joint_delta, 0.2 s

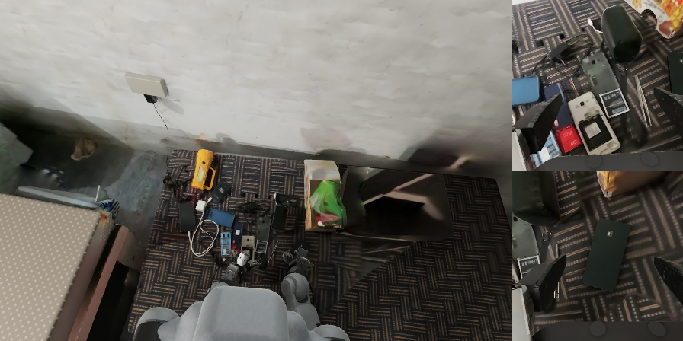R joints -88 81 17 114 37 -39 44, 354 -204 161, 53 -15 -83, -30 -95 -1, 92. L joints 86 -73 3 -103 -9 17 -14, 358 15 160, 74 -30 -60, -36 -93 2, 92. Camera 53 -10 1587, 44 2 -90, 10 -100 2

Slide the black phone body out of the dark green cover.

R544498484471569497571499 L492482523529512484498499
